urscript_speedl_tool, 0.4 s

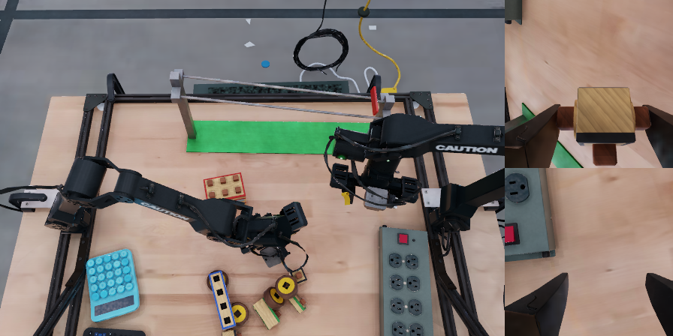R 243 893 315, -5 97 -25, -98 0 22, 56. L 70 947 272, 60 75 27, -73 65 -19, 58. Camera 1023, -1 91 41, 100 1 0

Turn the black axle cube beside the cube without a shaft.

speedl(in_tool([0.000, 0.000, 0.000, 0.00, 0.00, 0.00]), a=5) # right
rq_move(75) # right
speedl(in_tool([-0.019, -0.018, -0.003, -0.04, -0.15, 0.71]), a=5) # left
rq_move(202) # left
